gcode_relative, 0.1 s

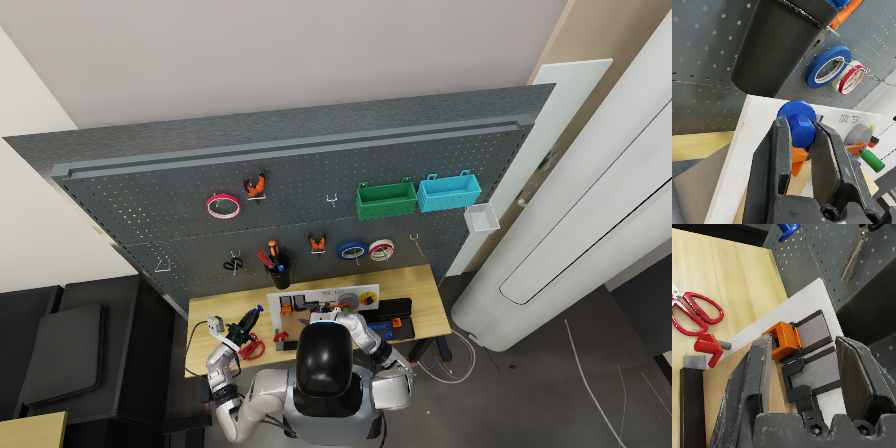R 237 96 279, 28 90 -34, 89 -11 44, 36. L 239 245 265, 87 -49 0, -44 -79 43, 15. Camera -149 -17 1328, 57 2 -82, 4 -100 0

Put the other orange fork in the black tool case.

T1 G91 G1 X2.9 Y8.3 Z-15.0 A-3.8 B-7.2 C-1.2 S36.6
T2 G91 G1 X0.1 Y2.7 Z-0.5 A0.7 B-0.5 C0.8 S0.0
